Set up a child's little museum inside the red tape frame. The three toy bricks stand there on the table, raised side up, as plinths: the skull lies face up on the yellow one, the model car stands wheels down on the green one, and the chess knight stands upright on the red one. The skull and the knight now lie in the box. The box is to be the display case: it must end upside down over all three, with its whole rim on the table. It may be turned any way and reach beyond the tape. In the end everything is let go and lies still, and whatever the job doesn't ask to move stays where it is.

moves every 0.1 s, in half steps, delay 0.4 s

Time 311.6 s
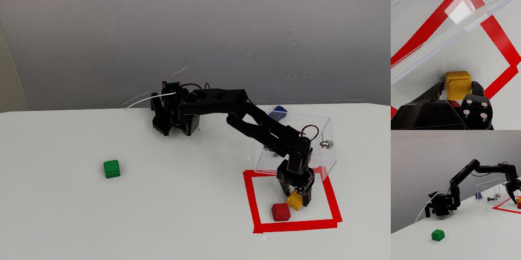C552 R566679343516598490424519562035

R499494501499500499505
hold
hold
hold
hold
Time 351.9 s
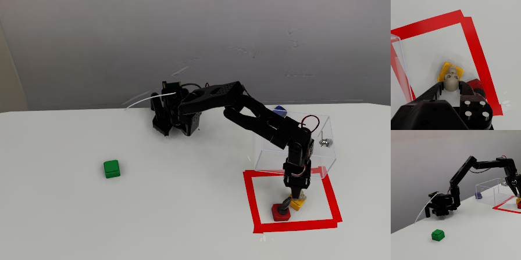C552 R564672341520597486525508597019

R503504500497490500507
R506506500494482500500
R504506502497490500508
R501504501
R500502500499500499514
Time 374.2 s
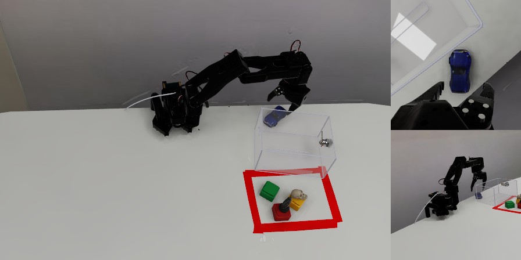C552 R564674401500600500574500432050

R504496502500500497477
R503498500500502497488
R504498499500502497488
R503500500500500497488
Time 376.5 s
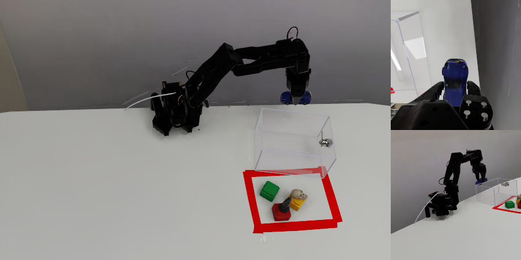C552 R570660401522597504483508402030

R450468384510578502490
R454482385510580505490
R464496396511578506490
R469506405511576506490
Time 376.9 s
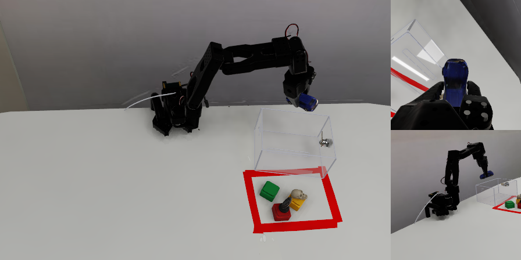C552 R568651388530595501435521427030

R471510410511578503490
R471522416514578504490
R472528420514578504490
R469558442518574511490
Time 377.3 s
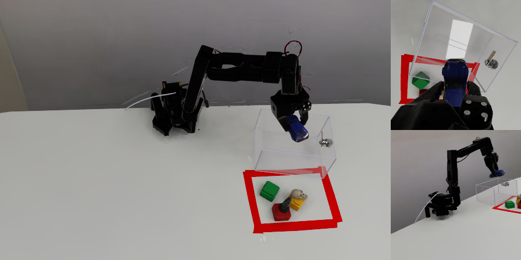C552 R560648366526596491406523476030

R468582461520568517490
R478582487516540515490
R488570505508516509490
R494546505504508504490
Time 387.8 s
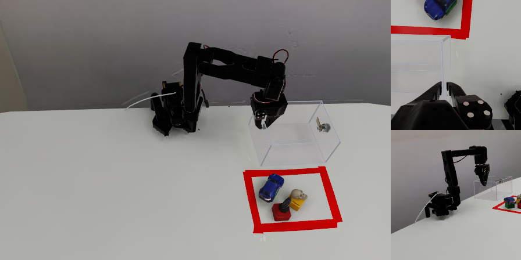C552 R543658375500600500599500516003

R507498454487442498498
R514502450487442501498
R520504450487442501498
R524496455485440498498
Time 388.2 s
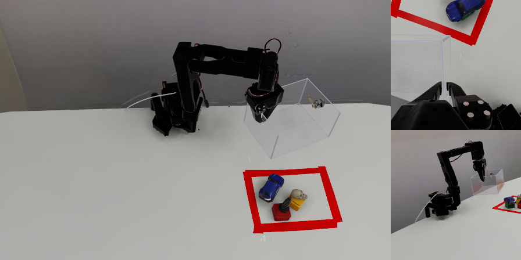C552 R542653373509600498588493548003

R526492460483442496498
R529488472483442496498
R528486480483442499498
R533482489482440497498
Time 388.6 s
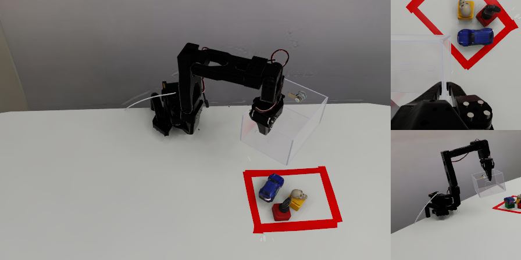C552 R545652363513599494557498582003

R536480495480440496498
R538478501478440496498
R538478504476442494498
R542476508474444491498
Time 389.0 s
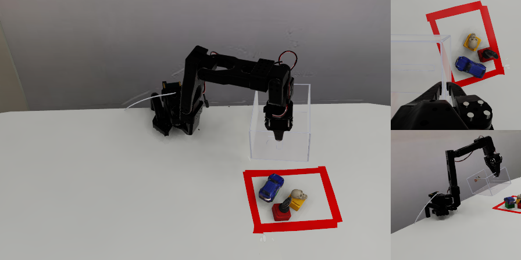C552 R552647357523597488515509599003

R547472511469444490498
R547470511467446487498
R547468511464450484498
R547466514463456477498
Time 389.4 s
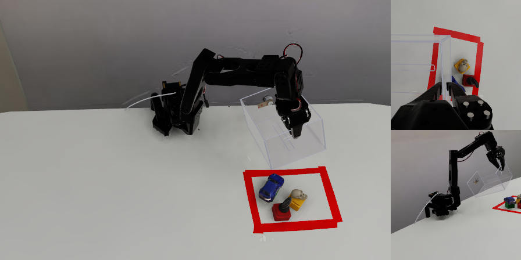C552 R559641355536592482476527593003

R546462513461462471498
R538464509464474462498
R532470503467484454498
R521478497473494452498
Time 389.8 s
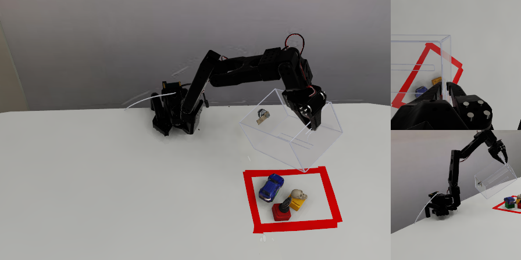C552 R568633356554581477450553568003

R513486491479500452498
R509490489479502455498
R505492490479502455498
R499502487480504456498
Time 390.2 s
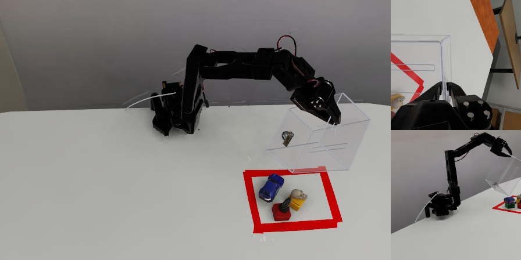C552 R576626355579552469463582543003

R497508481480506459498
R490512477481508461498
R483518475482510462498
R469528466476516467498
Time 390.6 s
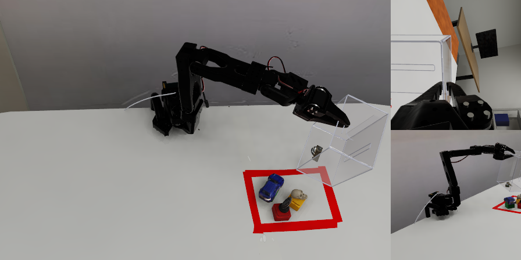C552 R579624353591518463494595530003

R460534458473522473498
R452542452471530488498
R448546453469534501498
R455538465474530504498
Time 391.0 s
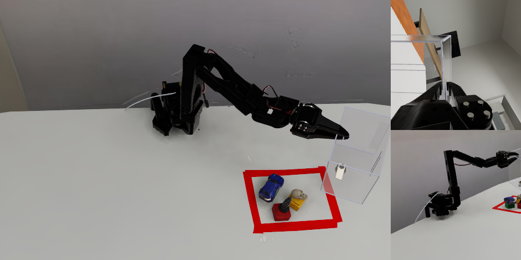C552 R576626348589484457525596514003

R465526475481522506498
R482528492489510502498
R496534501493502498498
R500522503
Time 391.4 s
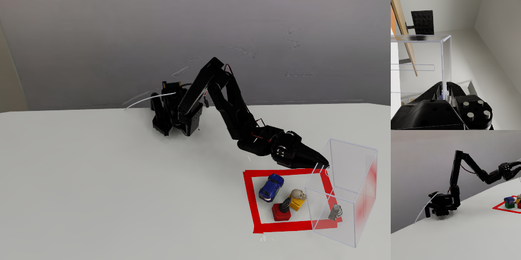C552 R566633338577467445532594487003

R500510503
R500508503
R500510503
R500510503
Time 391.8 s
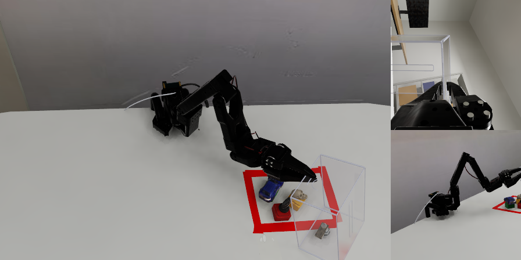C552 R563638335572462442531592477003

R500508503
R501508501
R501508501
R501506501
hold
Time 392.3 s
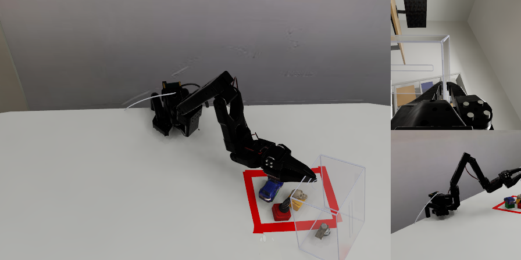C552 R563638335572461442531592477003

hold
hold
hold
R488516511511500512508
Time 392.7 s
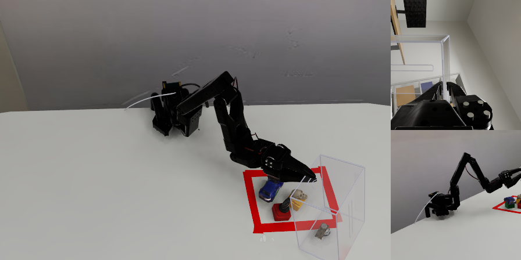C552 R563638336572461443531592476003

R476530521518500524500
R472538525521500527500
R472538525521500524500
R469546525523500525522
R467556526524500530521
R467566526528500534540
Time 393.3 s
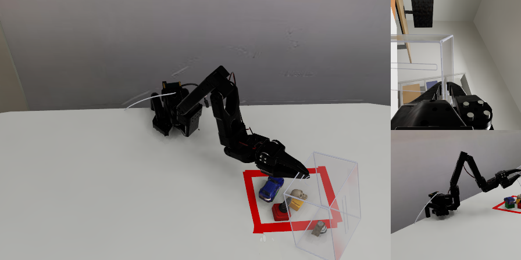C552 R560639338574467441526594480003

R469566525528500534532
R473556518537500521540
R478546511546504507527
R481544506561510491533
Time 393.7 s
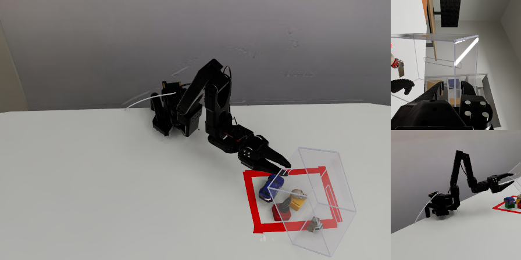C552 R553649343578491438508600495027

R482540500571516480522
R480546502574522477525
R479546503572526476516
R480546502572528479515
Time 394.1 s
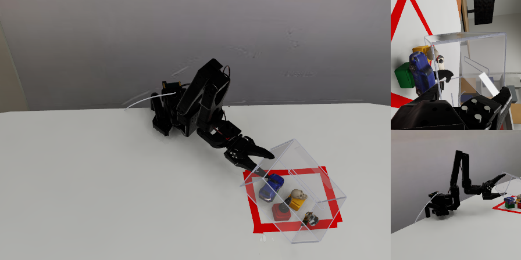C552 R548660347577517438497597524075

R484544500568530477508
R486542502565532477507
R487540503564534478500
R490532504549528483500
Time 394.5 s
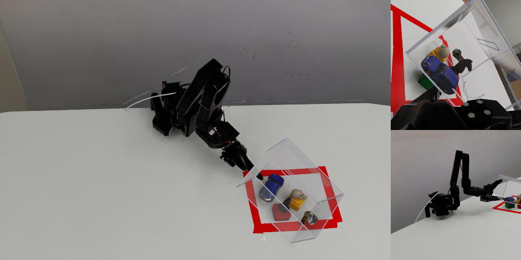C552 R545667347573534441522571567105

R493524501536522489500
R494514500520514496500
R497504497506506498500
R497502497
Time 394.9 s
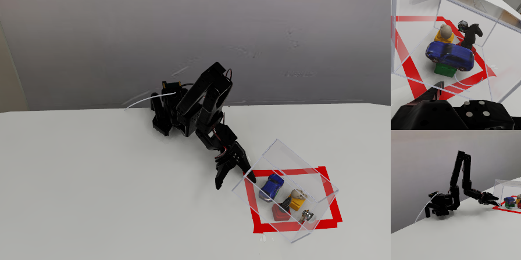C552 R542676348566552446547528584113

hold
R491500508503500500500
R485500519
R477500523
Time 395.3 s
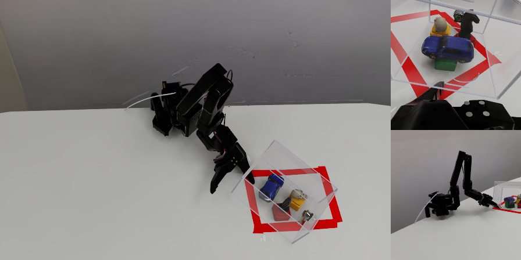C552 R542679349564556447553517583113

R479502521
R488502513
R497502505
R497500503
R497500503
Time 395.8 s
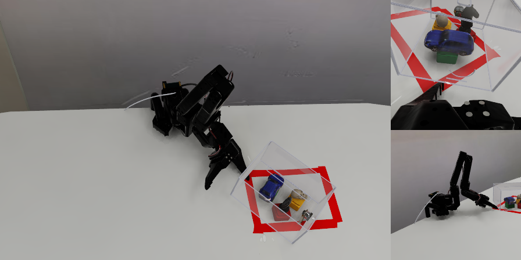C552 R539679351564556447553517583113

hold
R498502504
hold
hold
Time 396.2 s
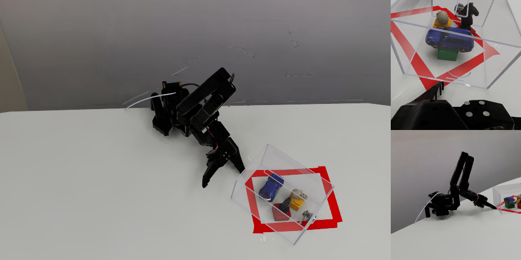C552 R538679352564556447554517583113

hold
hold
hold
R496500504504500507500
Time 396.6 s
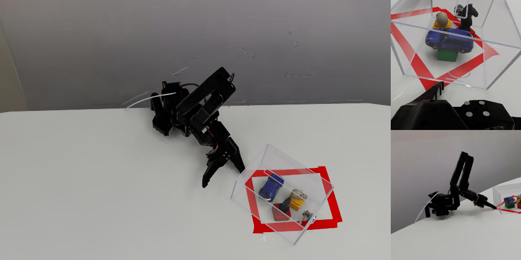C552 R538678352564556447554516583113

R493500504506500510500
R485498498508506509500
R481496490509512510500
R469490477508522509500
R459486469505528506500
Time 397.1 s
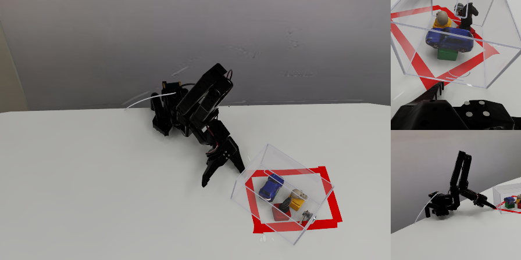C552 R537678352563558448554516583113

R450484464505536506500
R443482460505540506500
R446480463503538503500
R450480467501536501500
